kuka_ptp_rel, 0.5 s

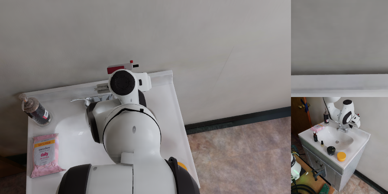R joints -29 26 17 -122 -15 176 48, 671 -116 68, 47 -2 -88, -6 -100 -1, 0. Camera 169 -103 949, 44 -9 -89, -22 -98 0

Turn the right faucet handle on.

PTP_REL {A1 -0.63, A2 -0.14, A3 0.45, A4 -0.40, A5 -1.43, A6 0.20, A7 1.16}
